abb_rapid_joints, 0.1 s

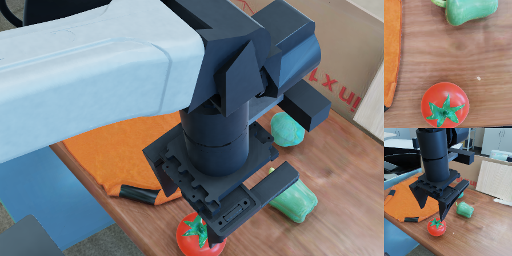R joints -4 75 59 -67 0 0, 188 -14 111, 12 -1 -99, -7 -100 0, 74. Camera 30 -189 588, 40 44 -81, 74 -67 0
MoveAbsJ [-4.3,74.7,59.2,-67.5,-0.1,-0.1], vmax, fine, tool0;
g_MoveTo 73.9;

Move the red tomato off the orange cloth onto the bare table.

Stop;
